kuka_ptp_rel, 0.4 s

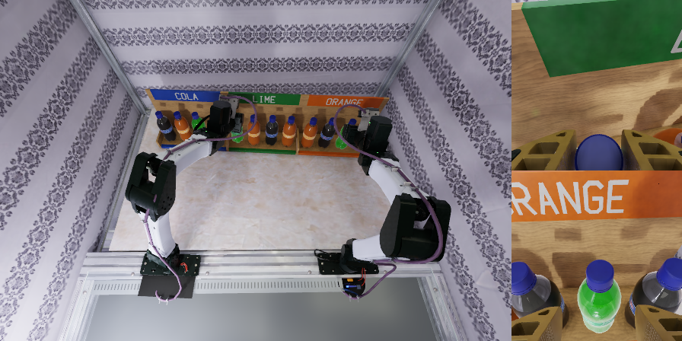R joints -9 84 53 5 -2 -1, 445 -364 193, 89 -10 -44, -11 -99 1, 47. L joints -22 111 81 5 -8 -4, 533 89 177, 87 -24 -43, -26 -97 0, 29. Camera -104 1 848, 49 1 -87, 0 -100 -1

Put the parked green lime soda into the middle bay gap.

R: PTP_REL {A1 0.02, A2 0.17, A3 0.06, A4 0.07, A5 0.02, A6 0.00}
R: GRIP(47.7)
L: PTP_REL {A1 0.01, A2 0.57, A3 -0.44, A4 -1.28, A5 0.03, A6 -0.01}
L: GRIP(0.0)
